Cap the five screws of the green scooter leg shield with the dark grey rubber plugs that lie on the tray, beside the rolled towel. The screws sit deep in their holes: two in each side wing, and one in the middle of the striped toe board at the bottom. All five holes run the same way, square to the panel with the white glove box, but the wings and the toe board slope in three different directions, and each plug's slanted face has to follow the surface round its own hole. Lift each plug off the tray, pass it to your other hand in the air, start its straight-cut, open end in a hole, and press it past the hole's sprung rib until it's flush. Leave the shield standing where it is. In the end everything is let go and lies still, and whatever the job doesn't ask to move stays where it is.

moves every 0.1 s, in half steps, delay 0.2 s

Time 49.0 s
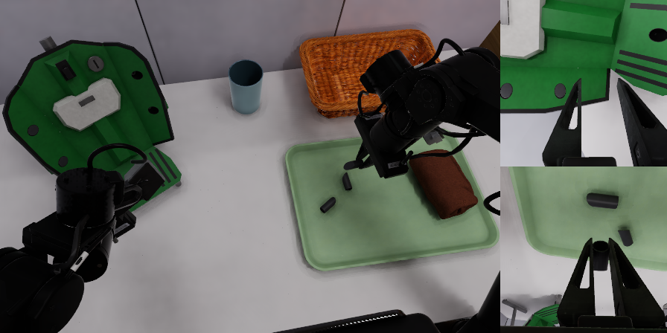C563 R546648326482598501529506405013 L438633311481556580549576458029

R432476484507488516490 L591474482513528472500
R430476481507486516490 L593476482513530472500
R428476481507486516490 L591476482513530472500
R428476481507486516490 L591478482511530472500
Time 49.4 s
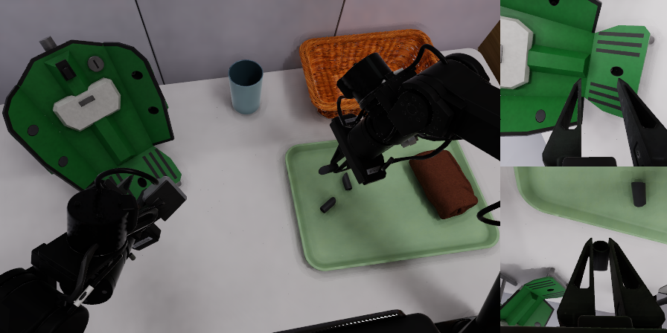C563 R532643322472596502537513408013 L452631308502553585554571455029

R428478483507486516490 L591478482511530472500
R430480483507488516490 L593478482511530472500
R434484484508488514490 L586482483509528473500
R438486485508486514490 L582484484507526473500
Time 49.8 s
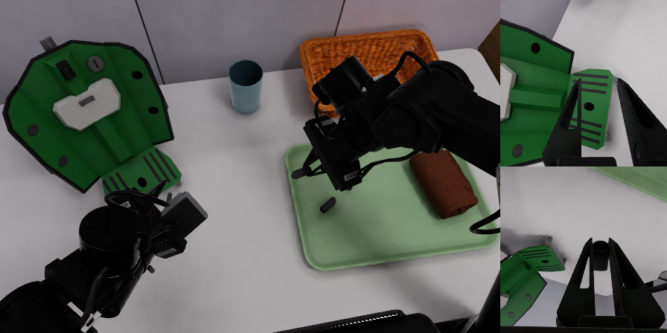C563 R519638318461592504543522412013 L467629306524546586558564450029

R445488488506486511490 L571488488502522476500
R453490490506488509490 L565488489502520478500
R461492493507488507490 L556488492502516478500
R465494492507486505490 L552490491502514480500
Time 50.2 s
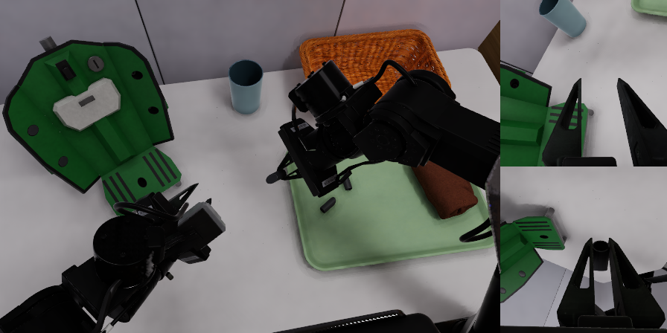C563 R509635315454589505548529417013 L478628304539540583560558444029

R470494495507486505490 L544492492499512482500
R474498495508486503490 L542490493499512482500
R480498498508488503490 L535488496499510482500
R480498498508488503490 L533488496499508482500
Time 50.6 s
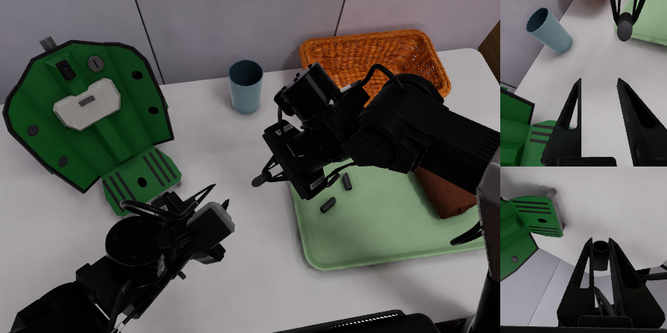C563 R503633313450587505553535423013 L485628304548536580562550440029

R488500500506492503490 L525490494500506488500
R488500500506492501490 L525490496500508488500
R486500498506488501490 L527490497499508486500
R483500495506486501490 L524490502500506488500
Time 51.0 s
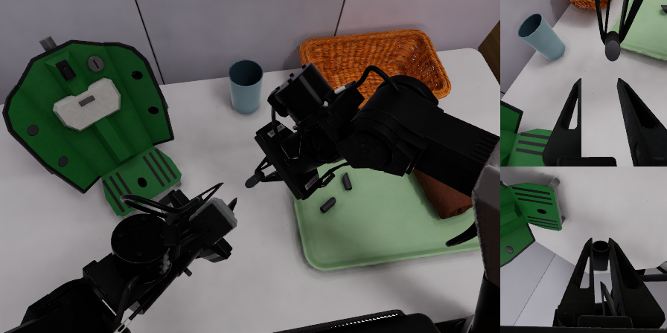C563 R500632312448585506558540429013 L488628304552534579565544438029

R484502497506488501490 L522492504503506494500
R488502498504492501490 L518490503503506494500
R494504501 L516486499503506494500
R498504502 L515482497503504494500
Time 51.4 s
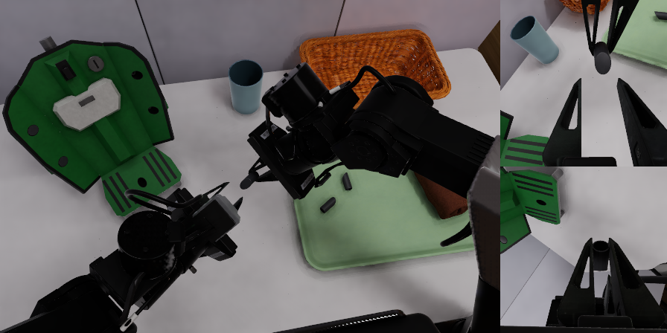C563 R498631312447584506563544436013 L490629305554533577566540436029

R498504502 L513482496505504495500
R498504502 L513482494505506495500
R498504502 L513484494503506494500
L511486496503504496500
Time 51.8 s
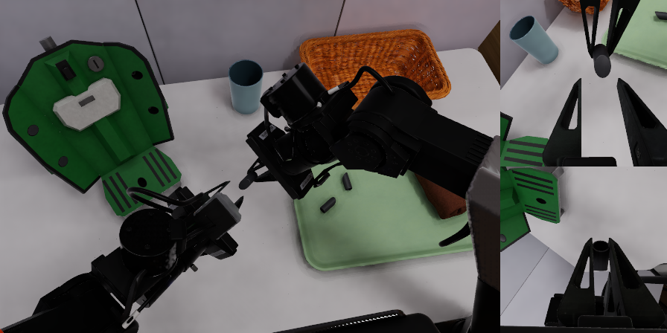C563 R497630311447584506563545437013 L490629306554533577566540436029

L509490496
L507494497
L502496498
hold
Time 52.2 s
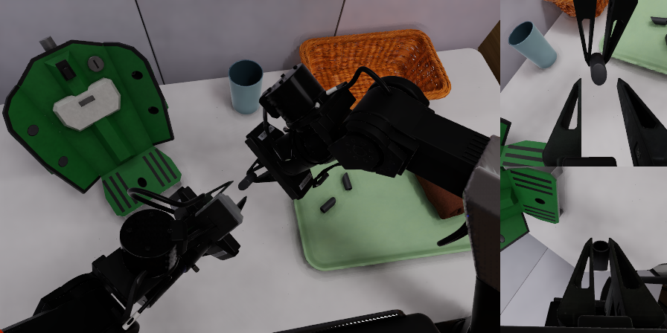C563 R497631311447584506564544437013 L492628305556532576565540436029

hold
L505502505498498498500
L510506510499498496500
L512508510499498496500
L510518510496498497500
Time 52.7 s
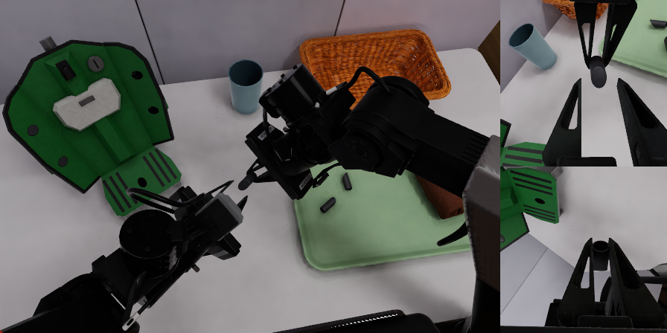C563 R497631311447584506564544437013 L492627306556530577566539436029

L510516512
L510514512
L508512512
L506510511
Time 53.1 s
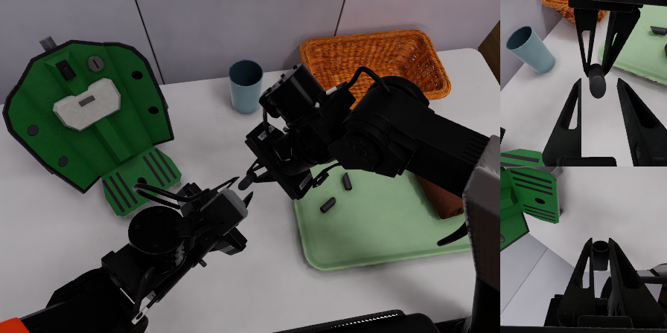C563 R497631311447584506564544437013 L494629307557530577567537436029

L504508509500498502495
L501506506500498502495
L501504504498498500479
L502504502498500500482
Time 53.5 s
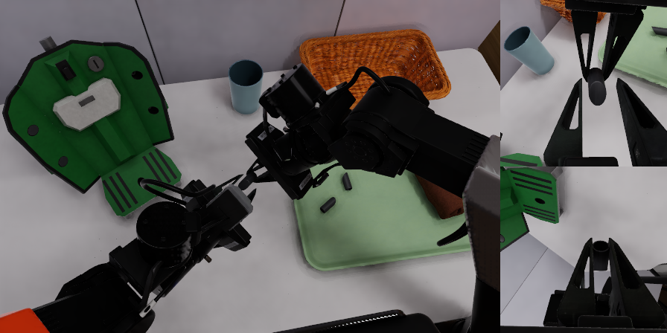C563 R497631311447584506564544437013 L495629309556530577567537436027

L500504502500500500491
L500504502500500502494
L500504502500500502494
L500504500498500500494
